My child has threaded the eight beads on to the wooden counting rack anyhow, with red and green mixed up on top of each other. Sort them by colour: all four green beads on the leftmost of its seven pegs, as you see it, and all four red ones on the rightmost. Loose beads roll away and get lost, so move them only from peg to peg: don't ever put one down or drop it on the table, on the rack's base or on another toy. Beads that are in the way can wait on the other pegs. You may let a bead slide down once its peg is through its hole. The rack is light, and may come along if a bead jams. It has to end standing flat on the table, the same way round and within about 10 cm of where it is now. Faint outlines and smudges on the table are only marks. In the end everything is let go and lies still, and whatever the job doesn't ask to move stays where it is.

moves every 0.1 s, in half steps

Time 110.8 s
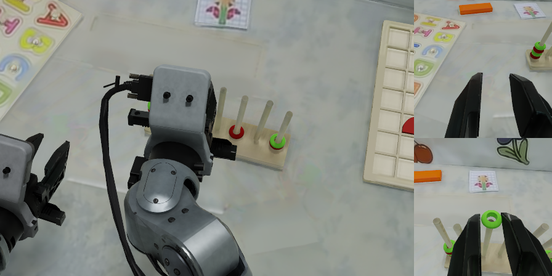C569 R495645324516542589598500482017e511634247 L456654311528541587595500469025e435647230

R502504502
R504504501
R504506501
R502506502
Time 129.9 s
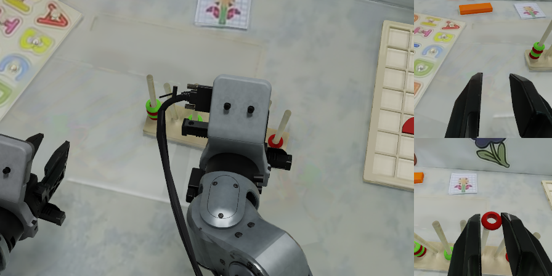C569 R508643321515541590599499484017e524637245 L456654311528541587595500469025e435647230

R538496485498484500490
R532500487498486502490
R522502489498486502490
R522504489498488502490
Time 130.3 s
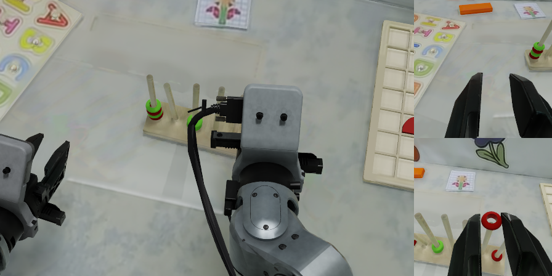C569 R514643319508541591600499492017e531637242 L456654311528541587595500469025e435647230

R525506490498490500490
R519506492498492502490
R519506494500494502490
R515504495
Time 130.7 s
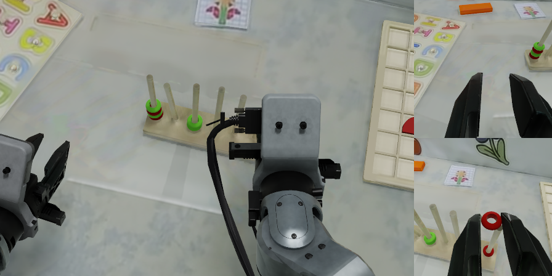C569 R516644318503542591600499498017e535637240 L456654311528541587595500469025e435647230

R516502497500496502490
R516504497
R518506496500498502490
R512504497
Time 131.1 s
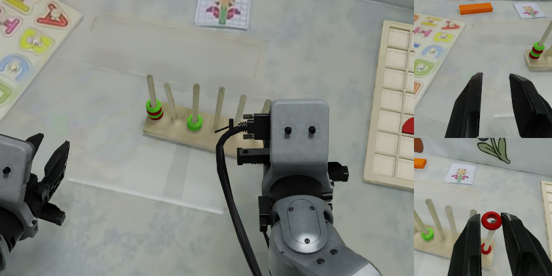C569 R518645317500542591600499501017e537637239 L456654311528541587595500469025e435647230

R510500500
R508498500
R510500500
R510500500
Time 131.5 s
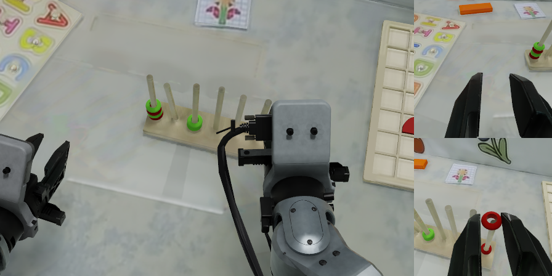C569 R518645317499542591600500501017e538637238 L456654311528541587595500469025e435647230

R510500500
R508500500
R506498501
hold
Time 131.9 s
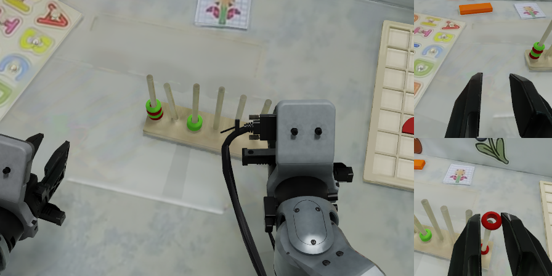C569 R519645317500542591600500500017e538637238 L456654311528541587595500469025e435647230

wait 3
R498502500
R494502501498498498490
R494502501
R494506501
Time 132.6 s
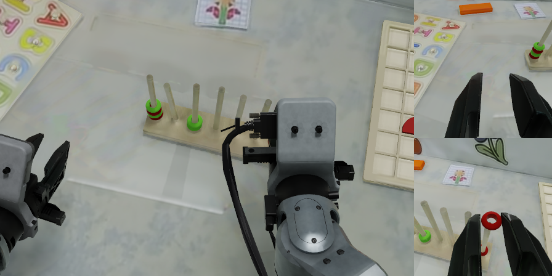C569 R519645317500542591600499500017e538636238 L456654311528541587595500469025e435647230

R496506501
R496506501
R496504501
R496504501
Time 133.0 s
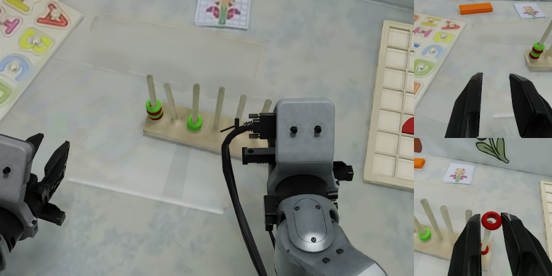C569 R519645317500542591600499501017e538636238 L456654311528541587595500469025e435647230

R496506499
R496506499
R498508500
R498508500
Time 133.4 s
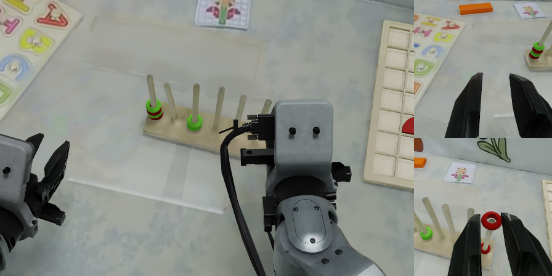C569 R518646317499543590600500501017e538637238 L456654311528541587595500469025e435647230

R498510500
R500510500
R500510500
R500508500
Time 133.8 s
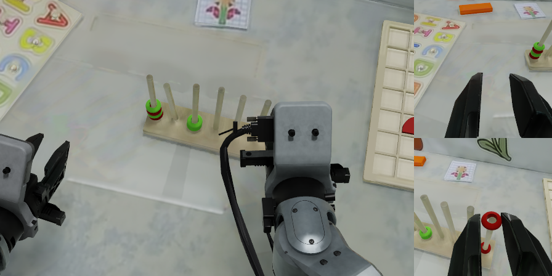C569 R518647317499543590600500501017e538637238 L456654311528541587595500469025e435647230

hold
hold
hold
R500508500
R500514500
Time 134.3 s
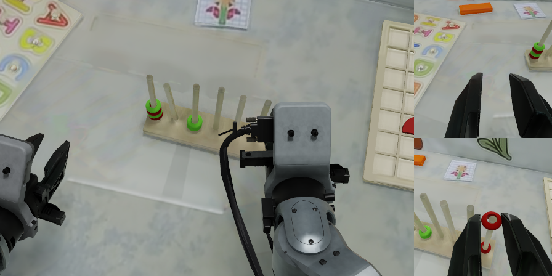C569 R518648317499543590600500501017e538637237 L456654311528541587595500469025e435647230

R500512500500500500514
R500506502502500500508
R500500502
hold
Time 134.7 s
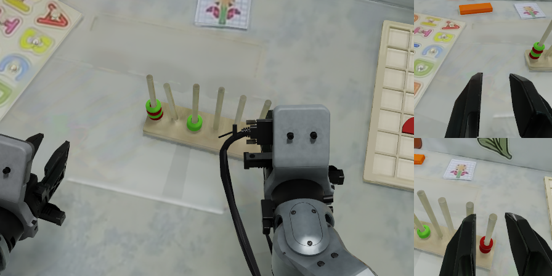C569 R518649317499542591600500501025e538637237 L456654311528541587595500469025e435647230

hold
hold
hold
R500500482
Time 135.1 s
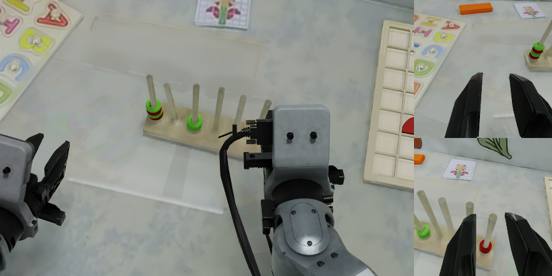C569 R518649317499542591600500501025e538637236 L456654311528541587595500469025e435647230

R500500463
R515502448500504500500 L528512506500510502500
R529506444500508502500 L556524512500520502500
R528502459500506502500 L554524513500520502500
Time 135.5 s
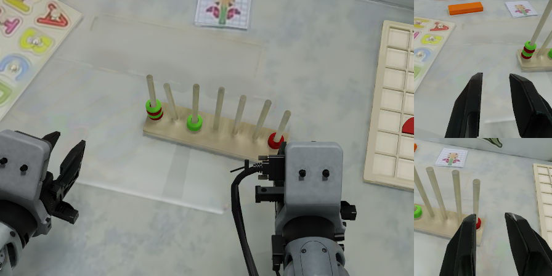C569 R522651308503543590600499498025e540639228 L461657312534541585593501463025e435647232

R533500466503508503500 L557524516500524500500
R540504469503508503500 L561524523500526500500
R539508471503508503500 L554522523498522502500
R534500478504506501500 L545522519498518502500
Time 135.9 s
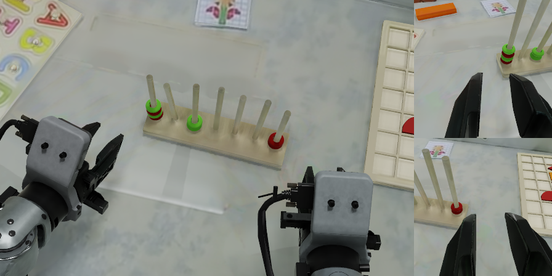C569 R529653302507544590600500493025e543639220 L471660316545541579587501450025e436647238

R531500481504506501500 L537518518498518502500
R531502481502506502500 L533516519500516500500
R525500484502506502500 L528514516500512500500
R520500487 L523512513500510500500
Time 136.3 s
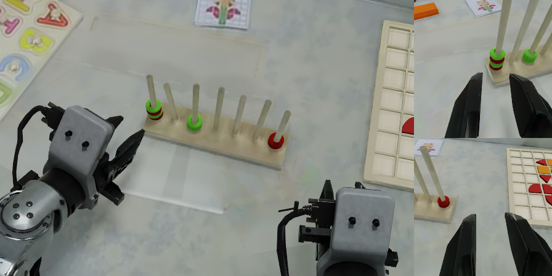C569 R533654299509543590599500490025e544638216 L476663319552542575582501443025e436647242

R516500490 L519506512500508502500
R511498493 L515506513
R507496496 L511506514
R504496499 L509506514
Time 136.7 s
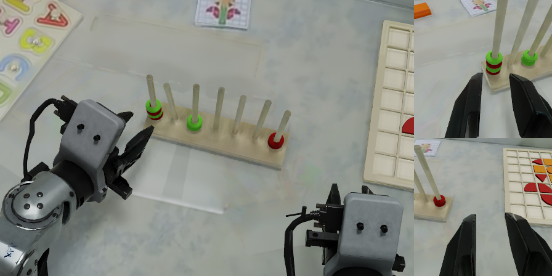C569 R535654298510543590599500489025e545638214 L478665321553542573581501441025e437646245

L511504514
L510502510
L508500507
L505496503
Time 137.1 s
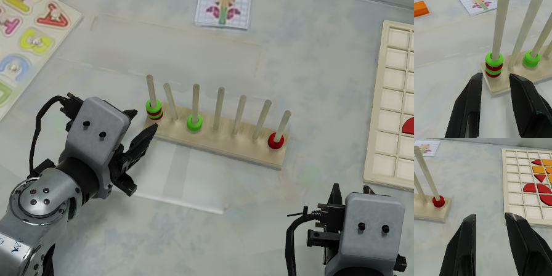C569 R535654298510542590599500489025e545638214 L479666322553543573581501441025e438646246

L503494503
L503492503
L505492503
L503494503
L502496502
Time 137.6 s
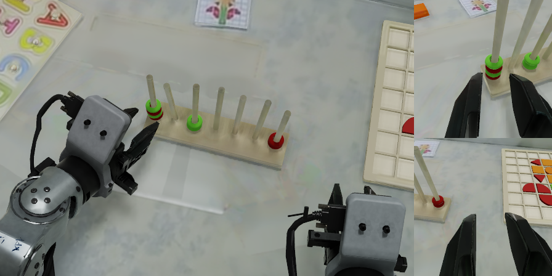C569 R535654298510542590599500489025e545638214 L479665322553542573581501441025e439646246

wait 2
L504494507
L505492515
L508498519
L508508519
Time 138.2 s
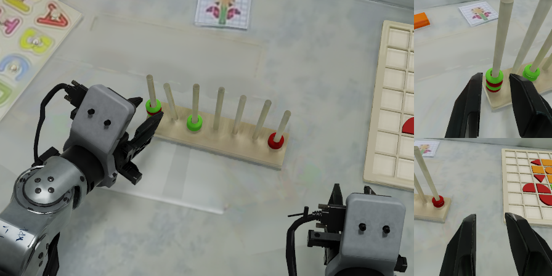C569 R535654298510542590599500489025e545638214 L481663325554541574580502441025e440646249

L507510515
L506510509
L503508503
L502506502
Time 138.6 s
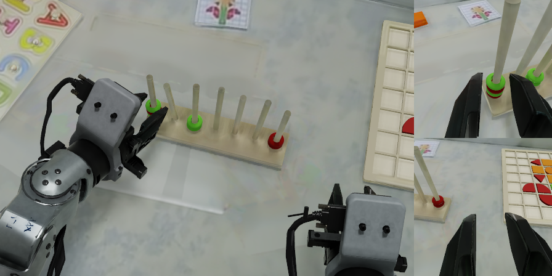C569 R535654298510542590599500489025e545638214 L482664327553542574580501441025e441646250

L500502502500500500486
L500502500500500500486
L500502500500500500492
L500502500500500500494
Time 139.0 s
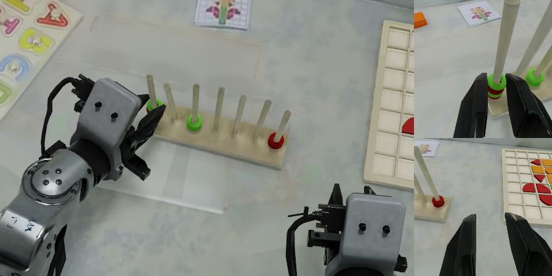C569 R535654298510542590599500489025e545638214 L482664327554541574580501441017e441646250

L500502500500500500494
L500502500500500500494
L498490498500500500504
L498476498
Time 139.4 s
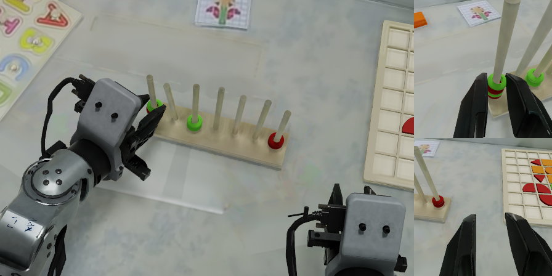C569 R535654298510542590599500489025e545638214 L482664327554542573580502440017e441645251

L498452500
L498436502
L498426500
L498426498
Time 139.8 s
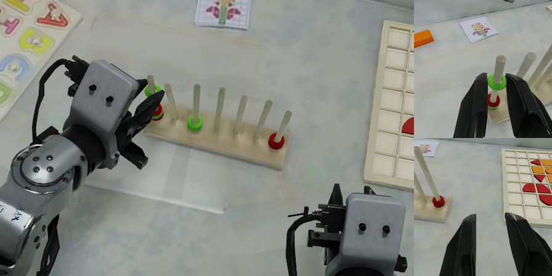C569 R535654298510542590599500489025e545638214 L482653327554541574580502440017e441644254

L498434498
L498444498
L502460498498496500500
L505472497498494500500
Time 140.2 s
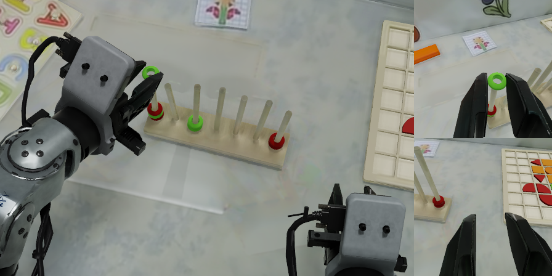C569 R535654298510542590599500489025e545638214 L483643327553541574581502441017e443642259

L523486491498484498500
L534494488500478498500
L531498491500480500500
L520500496501480504500
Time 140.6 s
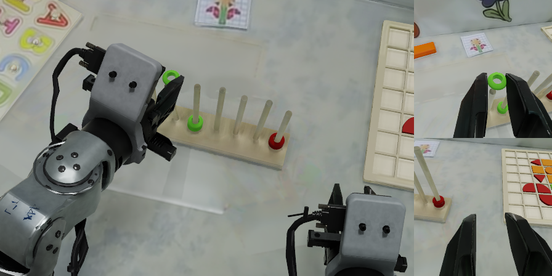C569 R535654298510542590599500489025e545638214 L488642325545541579587500450017e451643258

L521502495501484504500
L523502495500486502500
L518502496502488502500
L516502497502490502500
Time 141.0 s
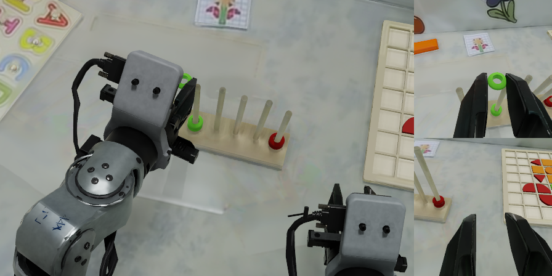C569 R535654298510542590599500489025e545638214 L492643325538541583591500458017e457644256

L514502497502492502500
L514508497500494502500
L514512497500494502500
L513512495
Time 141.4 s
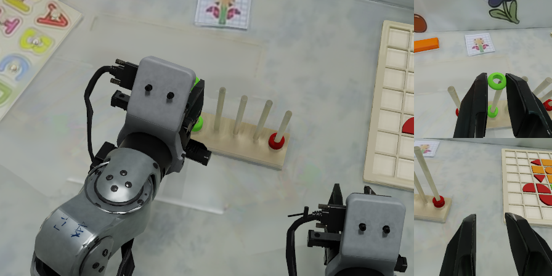C569 R535654298510542590599500489025e545638214 L493644324534541585593501462017e460644254

L509506496
L505502497
L505502497
L505502497
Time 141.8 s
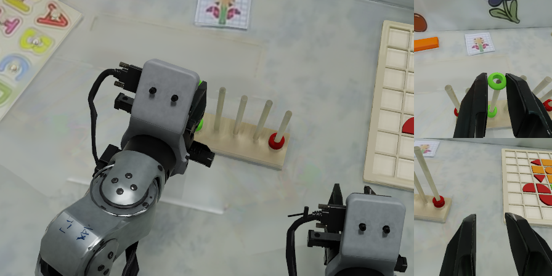C569 R535654298510542590599500489025e545638214 L494644324533541585593502463017e460644254

L505502497
hold
hold
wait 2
L501500504500498500500
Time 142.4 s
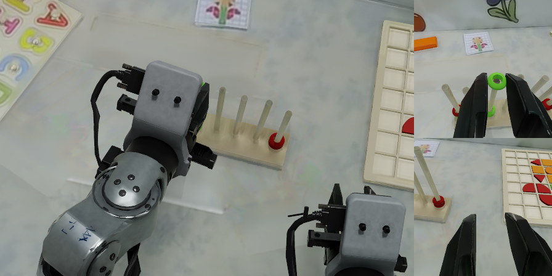C569 R535654298510542590599500489025e545638214 L494644324533541585593502463017e460644253

L504502507
L502500508
L501496506
L500496502
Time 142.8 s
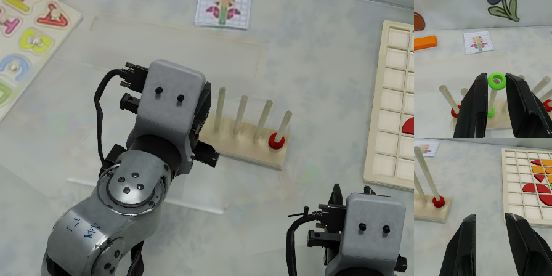C569 R535654298510542590599500489025e545638214 L495645324533541585593502463017e461644254

L500496502
L500496502
L498496502
L500496502
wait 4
L498500500
L498502500
L498504500
L498504500
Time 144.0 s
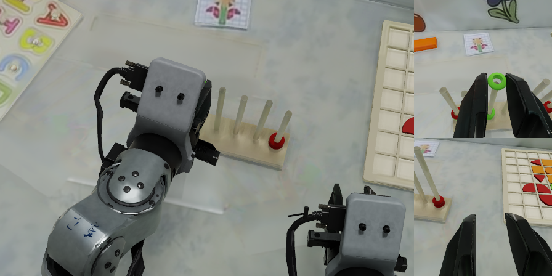C569 R535654298510542590599500489025e545638214 L495645325533541585593502463017e461644254

L498506500
L498506498
L498508498
L496508499
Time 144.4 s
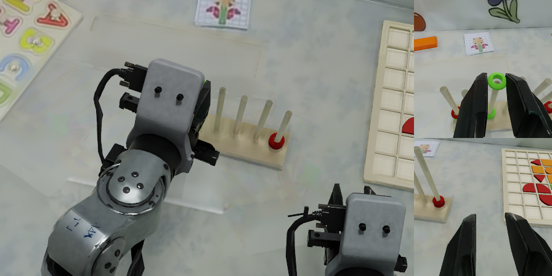C569 R535654298510542590599500489025e545638214 L495645325533541585593501464017e460644253

L498510500
L498512500
L498508498
L498504498
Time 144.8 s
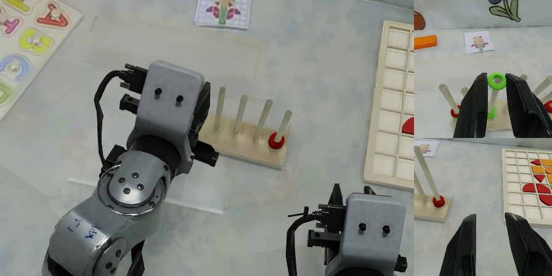C569 R535654298510542590599500489025e545638214 L495646325533541585593501464017e460644253

hold
hold
hold
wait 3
L500506500
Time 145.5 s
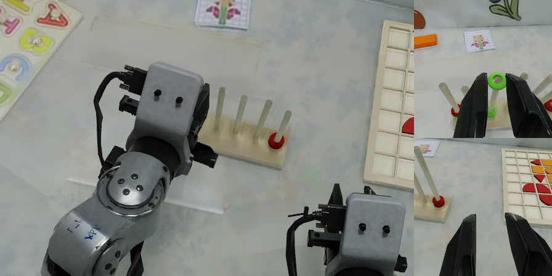C569 R535654298510542590599500489025e545638214 L494647325533541585593502464017e460645253

L500512500
L500512500498500500514
L502508500498500500508
hold
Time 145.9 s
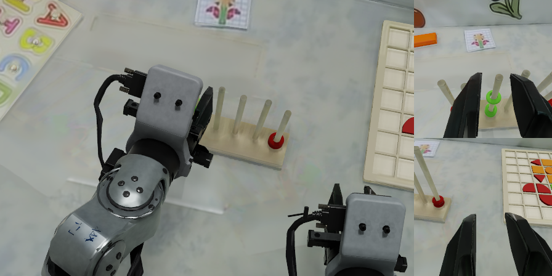C569 R535654298510542590599500489025e545638214 L494648325532541585593502464026e459645252

hold
hold
hold
Re498502500 Le497500503
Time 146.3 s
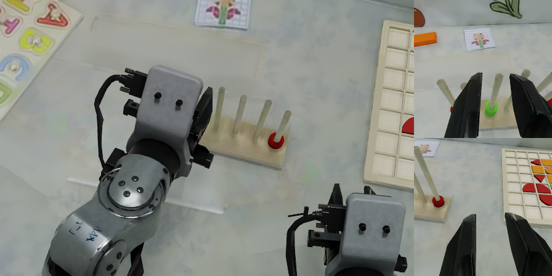C569 R535654298510542590599500489025e545638214 L494648325532541585593502464025e459645252

L494500483
L490498465
L470516466500510498500
L454532477500520500500
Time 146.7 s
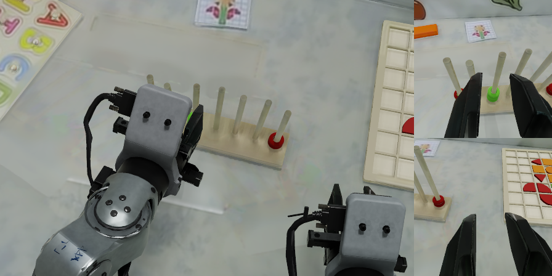C569 R535654298510543590599501489025e545638214 L490651320534543584592502461025e455647248

L467526489502518498500
L469524497503518495500
L466532502503520495500
L462534504500516500500
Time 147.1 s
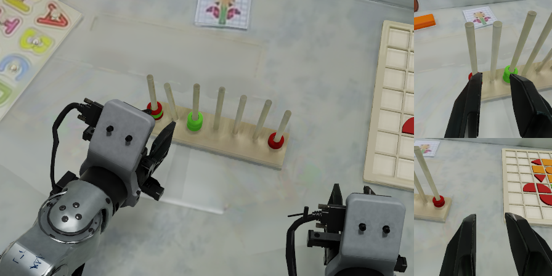C569 R535654298510542590599500489025e544638214 L484658319544542579587503450025e444648245

L473526508501514496500
L475526510499512496500
L472528510500510498500
L475522510500508500500
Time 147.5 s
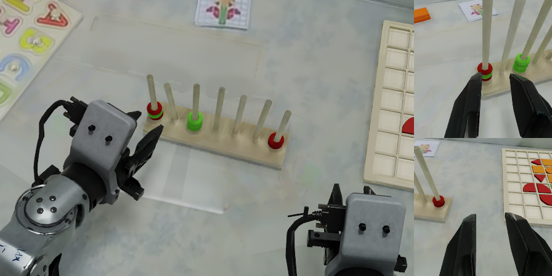C569 R535654298510542590599500489025e544638214 L480663320551542575582502443025e438647245

L479518509500506500500
L483514506500504500500
L490510508
L494508511
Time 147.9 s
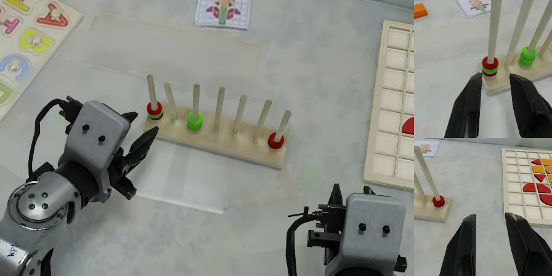C569 R535654298510542590599500489025e544638214 L479665321554542573580501440025e437646245

L497508515
L501506514
L499504513
L497502507
